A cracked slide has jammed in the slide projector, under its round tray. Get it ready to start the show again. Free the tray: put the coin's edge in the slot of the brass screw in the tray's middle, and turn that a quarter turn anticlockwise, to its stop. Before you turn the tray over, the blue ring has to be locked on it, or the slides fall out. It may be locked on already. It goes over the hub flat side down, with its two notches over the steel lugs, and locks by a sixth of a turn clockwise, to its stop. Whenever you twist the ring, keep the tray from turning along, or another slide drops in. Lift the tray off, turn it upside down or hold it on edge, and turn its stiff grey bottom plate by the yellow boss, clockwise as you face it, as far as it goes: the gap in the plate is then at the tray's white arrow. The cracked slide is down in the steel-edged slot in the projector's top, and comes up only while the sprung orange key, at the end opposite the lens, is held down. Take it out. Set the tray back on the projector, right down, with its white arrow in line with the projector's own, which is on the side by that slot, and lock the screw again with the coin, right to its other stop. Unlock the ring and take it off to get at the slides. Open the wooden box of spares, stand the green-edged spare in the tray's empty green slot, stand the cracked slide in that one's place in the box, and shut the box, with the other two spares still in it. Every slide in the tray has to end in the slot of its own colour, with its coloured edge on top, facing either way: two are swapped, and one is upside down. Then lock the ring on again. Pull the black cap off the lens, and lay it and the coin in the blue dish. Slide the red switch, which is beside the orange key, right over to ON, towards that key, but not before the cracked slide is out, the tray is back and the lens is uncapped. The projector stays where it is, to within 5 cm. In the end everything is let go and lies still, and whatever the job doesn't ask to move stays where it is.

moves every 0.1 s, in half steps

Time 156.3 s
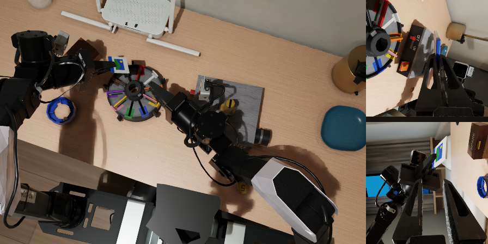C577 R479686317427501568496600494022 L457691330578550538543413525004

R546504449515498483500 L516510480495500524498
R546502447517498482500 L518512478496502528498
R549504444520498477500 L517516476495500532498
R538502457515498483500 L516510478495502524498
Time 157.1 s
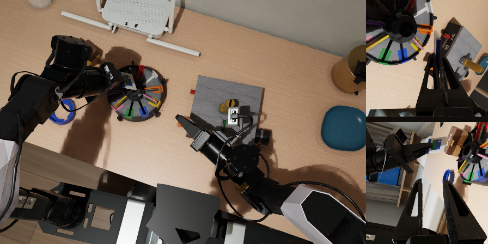C577 R496690298426506567526594520022 L462697323550579535573440532004

R536506459522498477500 L514522479493498534498
R538506457525498472500 L524526470490500539498
R533504462525498474500 L526528470490502539498
R514504479523496475500 L526530470490502539498
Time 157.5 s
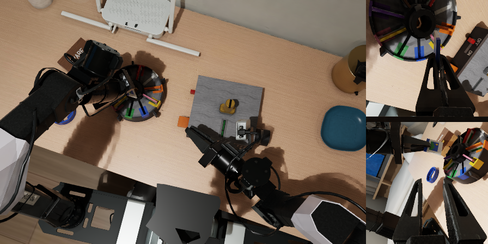C577 R502692291427509567543583536022 L463701318525591532585463538004

R501506494521498475500 L526530470488502539498
R496500501512500487500 L527532472488502539498
L525532474490502539498
L519526482491504526498
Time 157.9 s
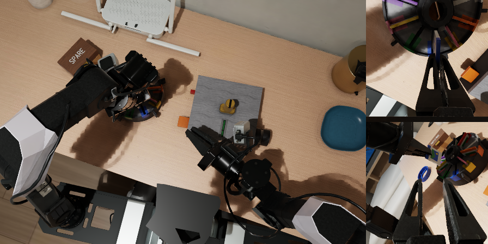C577 R502692291427510568549576542022 L467706313501596526591488540004

L516524488494504518498
L507522494495500515498
L507520492497500513498
L505514495498500509498
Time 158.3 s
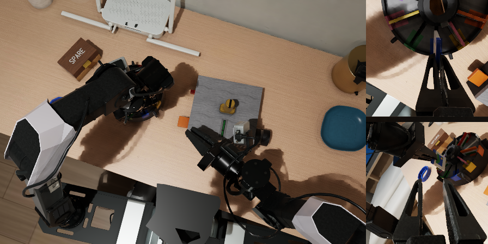C577 R502692291427510568549576542022 L468709312493597524592497540004

L503516497497500505498
L502514502
L500516502
L500518502
